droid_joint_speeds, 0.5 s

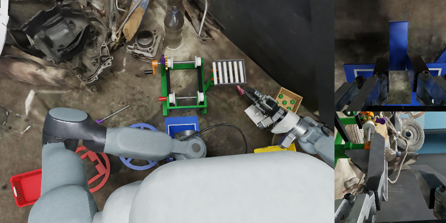R joints -61 34 -30 63 -59 15 69, 371 -276 231, 71 71 2, -4 1 100, 43. L joints 20 -72 79 -103 48 7 74, 130 -22 102, -9 0 -100, 4 100 0, 20. Camera 104 48 1194, 22 -2 -98, -9 -100 0

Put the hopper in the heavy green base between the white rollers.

[0.00, 0.00, 0.00, 0.00, 0.00, 0.00, 0.00, 0.57, -0.06, -0.12, 0.12, 0.01, 0.05, 0.18, 0.00, 1.00]
